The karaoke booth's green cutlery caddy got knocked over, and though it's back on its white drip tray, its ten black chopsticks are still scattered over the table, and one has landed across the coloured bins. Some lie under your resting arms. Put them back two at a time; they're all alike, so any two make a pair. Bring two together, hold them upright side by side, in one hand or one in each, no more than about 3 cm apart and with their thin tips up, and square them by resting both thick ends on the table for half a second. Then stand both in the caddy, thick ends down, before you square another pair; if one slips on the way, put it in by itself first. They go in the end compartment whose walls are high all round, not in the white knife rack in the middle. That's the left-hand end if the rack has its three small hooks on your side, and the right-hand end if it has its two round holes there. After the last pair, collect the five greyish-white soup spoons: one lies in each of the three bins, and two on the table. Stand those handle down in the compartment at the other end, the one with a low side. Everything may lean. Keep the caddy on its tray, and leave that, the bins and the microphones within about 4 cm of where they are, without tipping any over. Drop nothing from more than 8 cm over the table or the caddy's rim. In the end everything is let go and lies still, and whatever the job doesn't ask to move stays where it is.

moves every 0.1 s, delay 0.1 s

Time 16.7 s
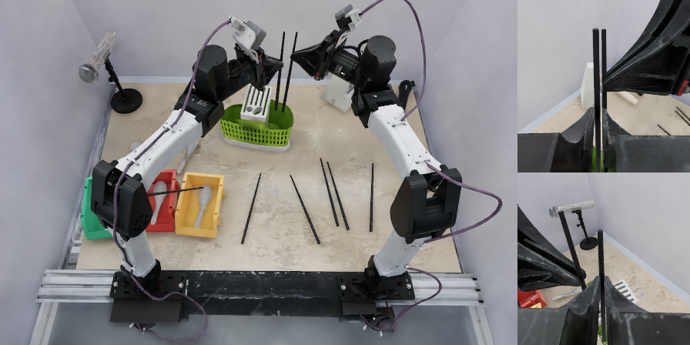C562 R525644412419492558556522580005 L517646407576496565564493424005

R505524525511501505496 L514531533503498498495
R505534521510501505496 L513539529503498498495
R503530514509501504496 L510530521504498498496
R501533509507500504496 L507530514504499498496
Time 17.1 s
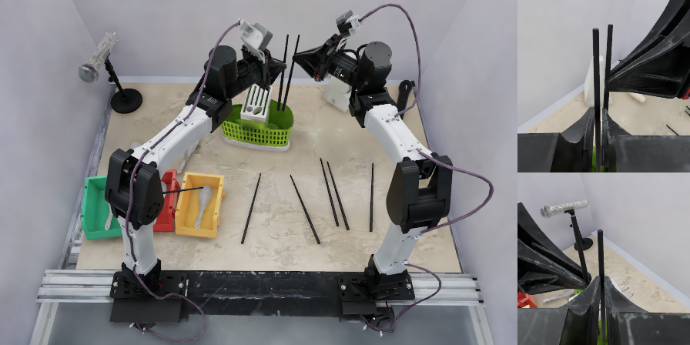C562 R527653417419489558555522580005 L520655414575499566566492425005

R501534506507500504496 L506536509504499499496
R501534504507500504496 L506541507
R502542505505501503496 L506549506501499500495
R502546505504501503496 L507551506501499501496
